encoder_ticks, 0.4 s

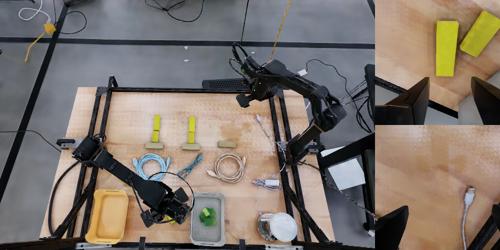R joints -51 93 73 -69 1 14, 227 -284 138, 1 0 -100, 44 -90 1, 80. L joints -30 122 98 -56 4 -155, -244 80 85, -15 -11 -98, 57 -82 0, 37. Camera -298 11 1043, 41 0 -91, 2 -100 1
1470,3102,2881,1260,2055,2207,80,1712,3437,3162,1410,2096,288,37

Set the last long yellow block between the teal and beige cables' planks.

1470,3102,2881,1260,2055,2207,80,1710,3459,3136,1456,2099,290,37
